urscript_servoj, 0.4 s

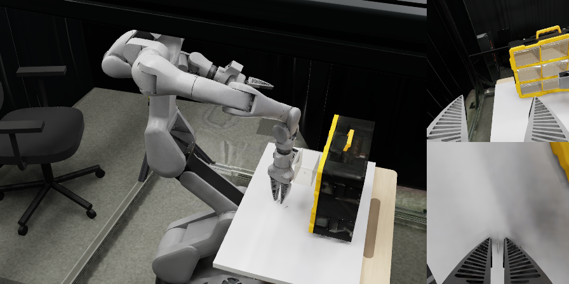R joints 0 -8 -122 -69 95 -58 2, 217 -37 15, 0 0 -100, 88 -48 0, 22. L joints 155 -18 -3 -168 27 20 -27, 110 256 309, 93 -1 -37, -11 -96 -26, 119. Base. Camera 290 -1589 1340, -18 81 -56, 98 22 0
servoj([0.0022, -0.1442, -2.1248, -1.2033, 1.6610, -1.0048, 0.0302]) # right
rq_move(209) # right
servoj([2.7047, -0.3098, -0.0508, -2.9325, 0.4664, 0.3542, -0.4732]) # left
rq_move(3) # left
set_base([0.000, 0.000, 0.0000])

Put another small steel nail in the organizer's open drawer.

servoj([0.0012, -0.1444, -2.1234, -1.2005, 1.6559, -1.0070, 0.0358]) # right
rq_move(211) # right
set_base([0.000, 0.000, -0.0004])
